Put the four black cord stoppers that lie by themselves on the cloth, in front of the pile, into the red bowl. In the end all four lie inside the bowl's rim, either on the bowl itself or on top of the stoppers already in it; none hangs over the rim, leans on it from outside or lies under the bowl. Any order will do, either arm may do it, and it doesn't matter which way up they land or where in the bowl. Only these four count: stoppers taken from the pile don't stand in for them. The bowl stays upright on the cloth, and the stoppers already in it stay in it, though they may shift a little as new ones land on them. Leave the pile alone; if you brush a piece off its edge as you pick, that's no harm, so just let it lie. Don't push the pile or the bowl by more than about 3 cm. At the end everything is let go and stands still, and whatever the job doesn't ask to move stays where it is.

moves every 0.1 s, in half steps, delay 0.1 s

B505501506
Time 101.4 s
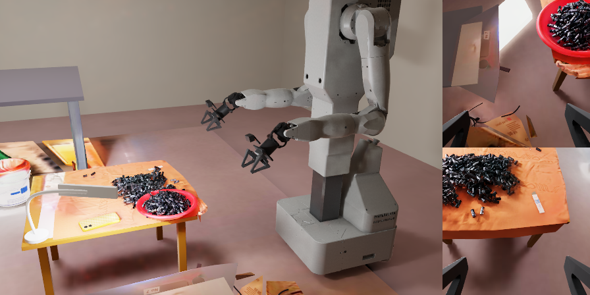C520 R476661764423561479466489593090e621631806 L525666630430563466467514594089e664631687 E500555

R504502495 L503494492 B509503509
R504504495 L503496492 B514504513
R503504497 L501496496 B517506515
L501496496 B518506515
L501496496 B519506514
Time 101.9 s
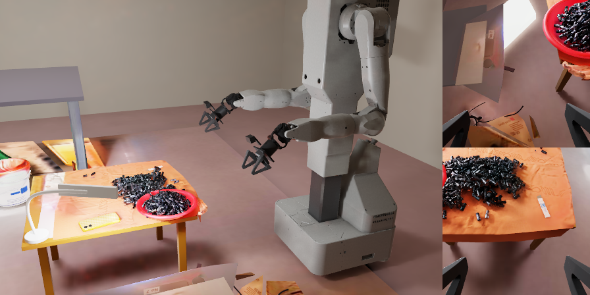C520 R472661758424561477463489592090e617631804 L525666624431563464465514593089e663631686 E500555

B519506514
B519506514
B519507515
B519507515
B519507515
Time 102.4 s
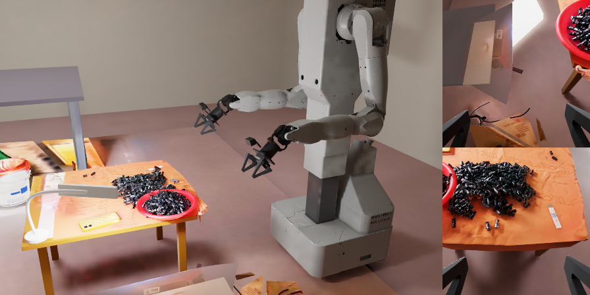C520 R467661748425561474460489591090e610631800 L525666616432563462461514591089e660631683 E500555

B519506515
B518506515
B518506515
B518506514
B519506514
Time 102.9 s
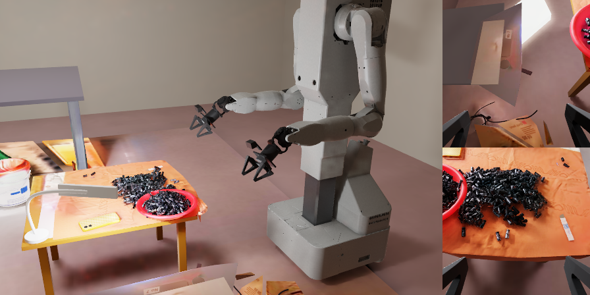C520 R462661737426561471456489589090e603631795 L525666608434563459458514590089e658631681 E500555

B519506514
B519507515
B519507515
B519507515
B519506515
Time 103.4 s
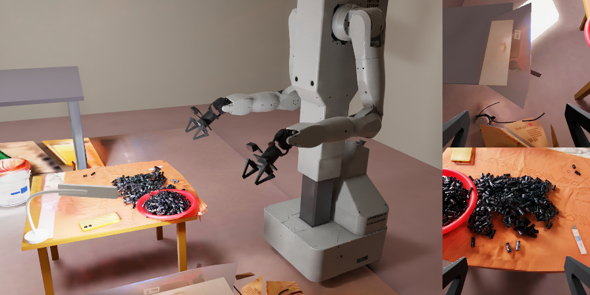C520 R458661727427561468453489588090e596631789 L526666600435563457454514588089e655631678 E500555

B519506514
B519506514
B518506514
B518506515
B518506515
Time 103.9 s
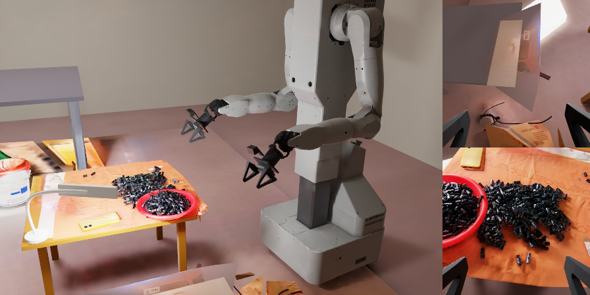C520 R454661716428561466450489586090e590631784 L526666593437563454451514586089e653631674 E500555

B519506515
B519506515
B519506515
B519507515
B519507514
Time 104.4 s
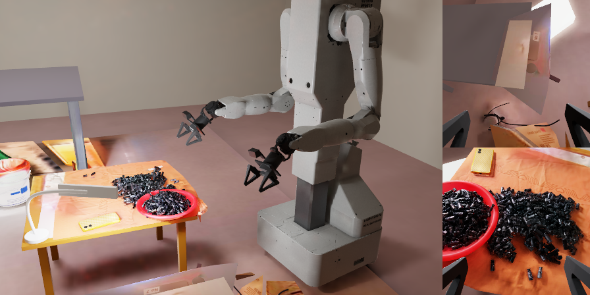C520 R450661705430561463446489584090e583631778 L527666585439563452448514584089e651631671 E500555

B519507514
B519506514
B519506515
B519506515
B519506515
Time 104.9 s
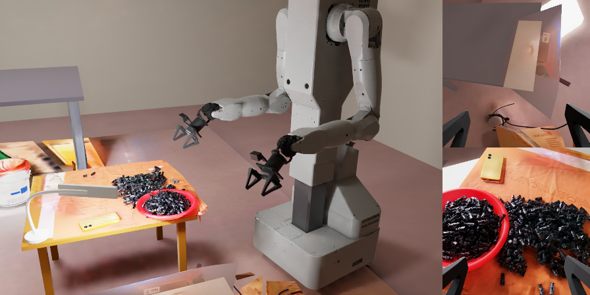C520 R447661694431561460443489582090e577631772 L529666577441563450445514582089e649631668 E500555

B519506515
B519506514
B519506514
B514505510
B509503506
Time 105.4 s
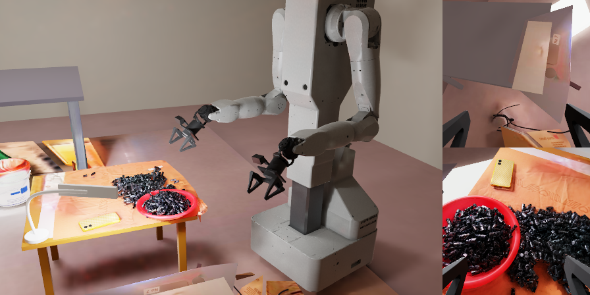C520 R444661684433561458440489580090e572631767 L530666569442563448442514580089e647631665 E500555

B505502503
hold
hold
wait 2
R507524510503502492493
R515550523506502485493
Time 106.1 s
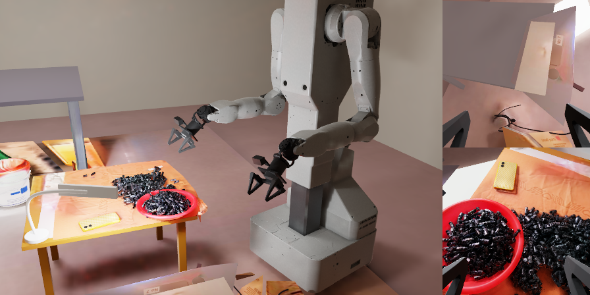C520 R444662682433562458440489579086e571631766 L530666568443563447441514580089e647631664 E500555

R521570530510502480484
R523574534511504478488
R522570531510504480494
R519566528507502480488
R522570528508502479488
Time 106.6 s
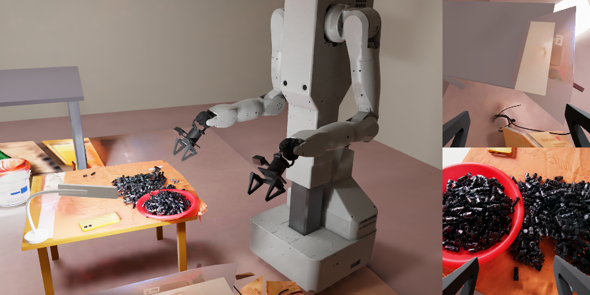C520 R449679690444575465441493580064e571631766 L530666568443563447441514580089e647631664 E500555

R522572531510504480493
R512544521507502487500
R512544521505502486490
R515554523506502482489
R516560526508504481494
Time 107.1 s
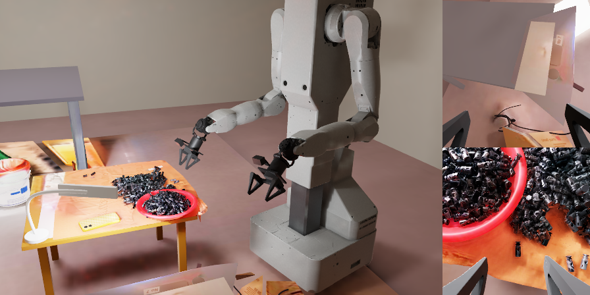C520 R454693696456585471442497581045e571631766 L530666568443563447441514580089e647631664 E500555

R514554525507502483493
R512542518505502486493
R508534516503502490500
R503522512504502495500
R498520503
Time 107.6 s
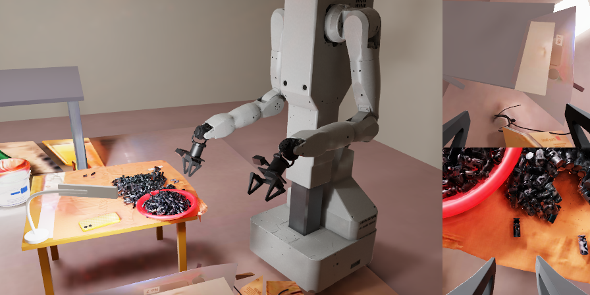C520 R457704700464590476443500582037e569631765 L530666568443563447441514580089e647631664 E500555

R492518497e482498502
R490516493e480498500
R488512496
R490512497
R491512499
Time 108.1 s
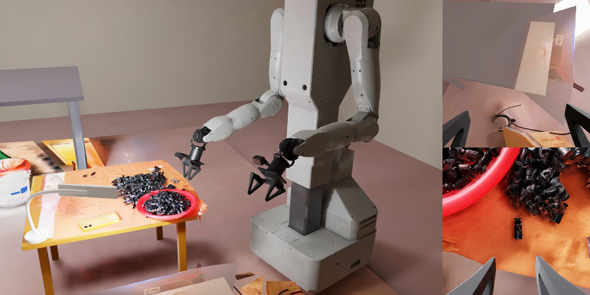C520 R456708699466591475443501582037e566631765 L530666568443563447441514580089e647631664 E500555

R491512499
R492508497
R495504496
R497500498
hold
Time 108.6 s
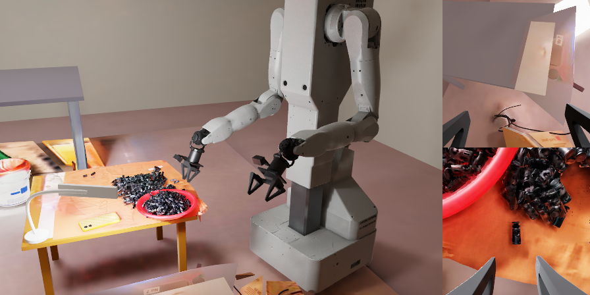C520 R455710699466591475443501582037e564631763 L530666568443563447441514580089e647631664 E500555

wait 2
R484524491
R470548483501500498500
R476536485
R479520485
R481522486
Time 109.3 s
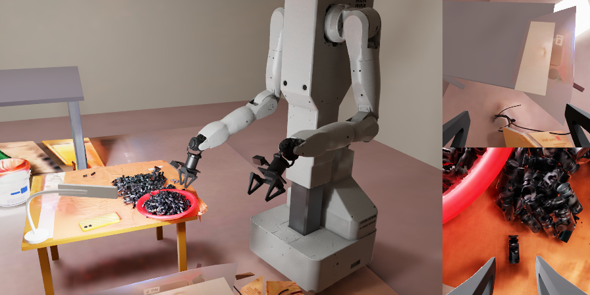C520 R450716696465591476444500583037e559630759 L530666568443563447441514580089e647631664 E500555

R492530494
R497522498
R498508496500498500469
R501504498500498500469
R500498497498500499482
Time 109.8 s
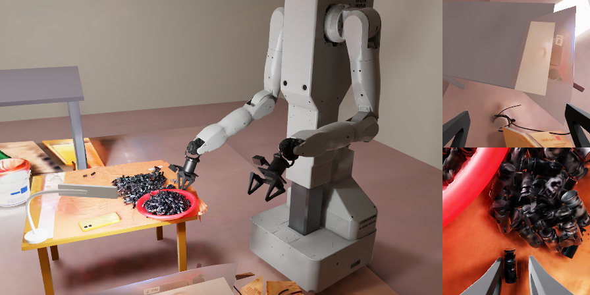C520 R450722696466591477443499582010e556630757 L530666568443563447441514580089e647631664 E500555

hold
R500498497
hold
R506480502
R511462508
R510428497
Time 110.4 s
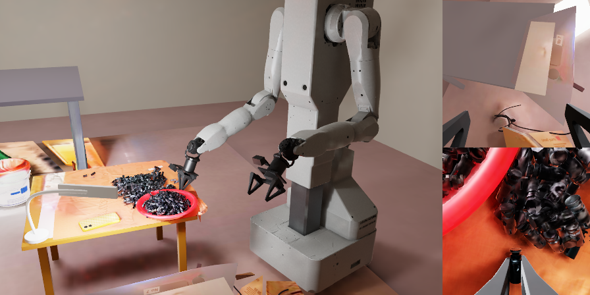C520 R449717695465591476443500582010e557630758 L530666568443563447441514580089e647631664 E500555

R512414494
R507442493
R502478497
R501504506
R501504506
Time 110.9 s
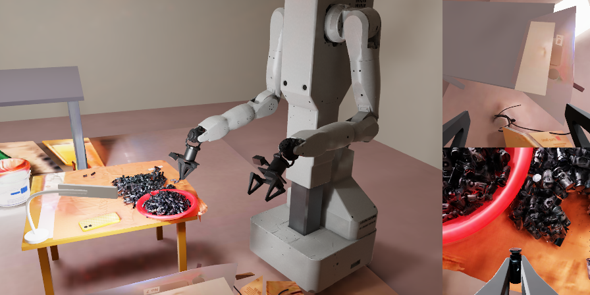C520 R451705694466591475442500582010e560630760 L530666568443563447441514580089e647631664 E500555

R500504503
hold
hold
hold
hold
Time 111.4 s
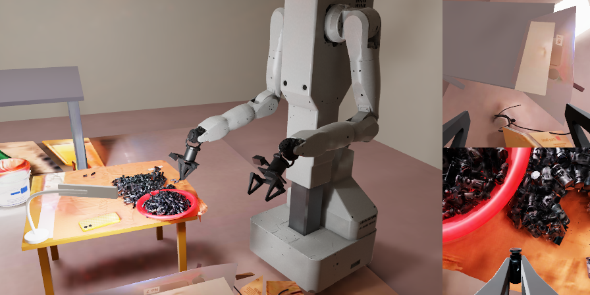C520 R451706694466591476443500582010e561630759 L530666568443563447441514580089e647631664 E500555

R504498471
R509496440
R511498444
R514492426
R512494429
R511498427500500503491
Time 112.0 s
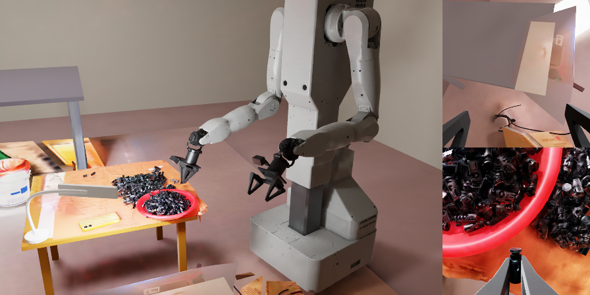C520 R453706683466591476443500582010e561630751 L530666568443563447441514580089e647631664 E500555

R511494419
R515494415
R514494419e490492456
R511500424e484490461
R506506433
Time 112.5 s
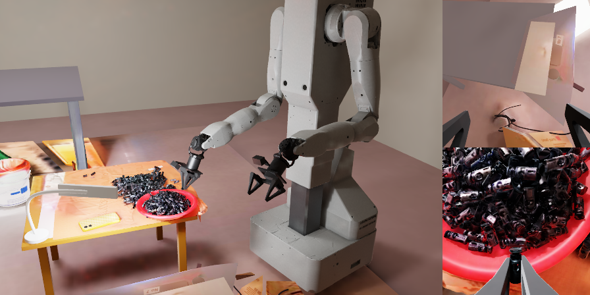C520 R457706664466591476443500582010e560629740 L530666568443563447441514580089e647631664 E500555

R502508450
R501504471
R504508474
R504514478e484496495
R505518479e481496499
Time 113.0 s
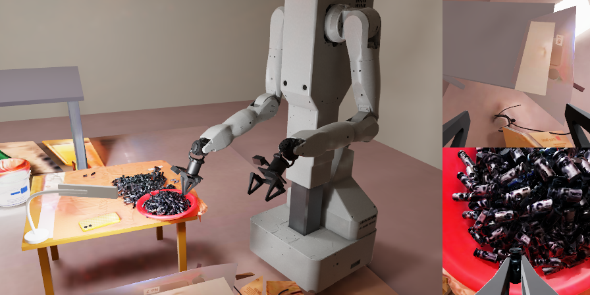C520 R457709657465591477444499583010e557627734 L530666568443563447441514580089e647631664 E500555

R502510477
R494504488
R493506493
R498508489
R500512490e483498503
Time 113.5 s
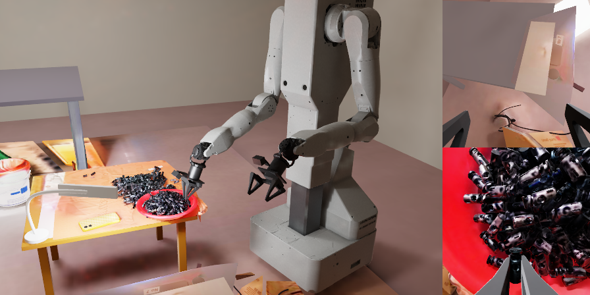C520 R458712653466591476443500582010e555626733 L530666568443563447441514580089e647631664 E500555

R500508490e481498506
R499504492499498502519
R492500501499500502519
R494500505500500500516
R496498502
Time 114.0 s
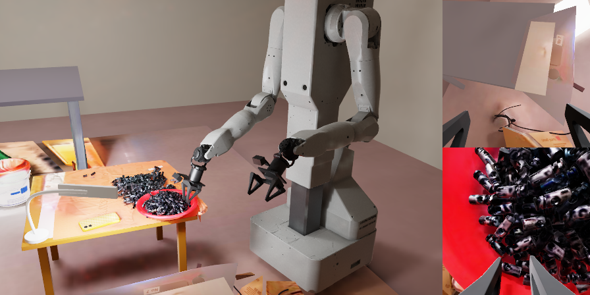C520 R459713651465590475443501582027e553626733 L530666568443563447441514580089e647631664 E500555

hold
hold
hold
hold
hold
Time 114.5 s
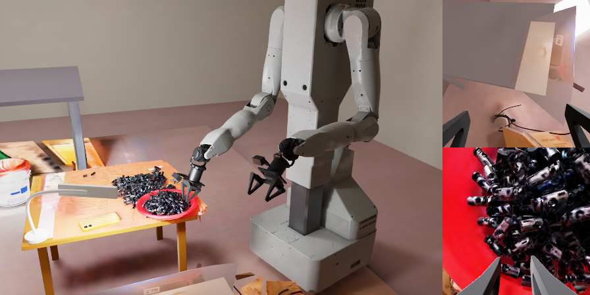C520 R459713651465590475443500582027e553626734 L530666568443563447441514580089e647631664 E500555

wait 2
R497478515
R494456533
R482458556499504502500
R484484577502508501500
R492500583503508500500
R494504580501508498500e504510562
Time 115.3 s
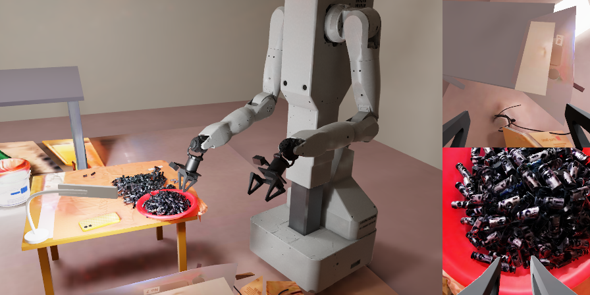C520 R454704663463590476446500584027e555628742 L530666568443563447441514580089e647631664 E500555

R489504576501508498500e500508562
R479504584503508500500
R485502558
R490502555500504500500
R491502560500506500500
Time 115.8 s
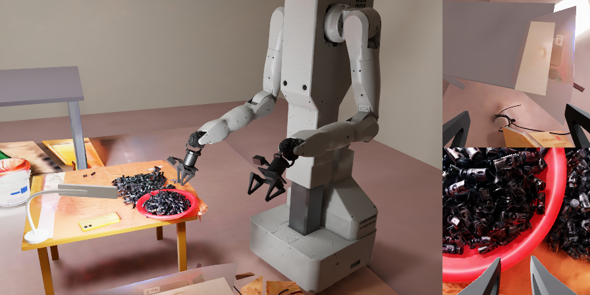C520 R450704680462590480451499587027e556629754 L530666568443563447441514580089e647631664 E500555

R489504576500508500500
R497508555e497500545
R492506559501506498500e491498550
R485502568503506500500
R479498576502508501500
